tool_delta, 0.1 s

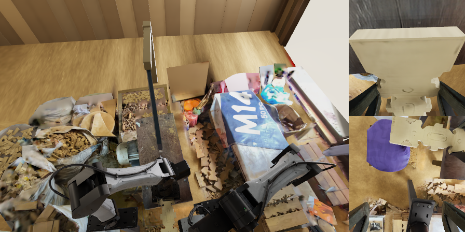R 83 715 57, -23 97 -6, -25 0 97, 81. L -45 873 169, 3 96 -27, 100 -1 8, 66. Camera 916, -1 82 57, 100 2 0

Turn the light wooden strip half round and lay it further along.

R500500500500500500501 L504521503510500528482
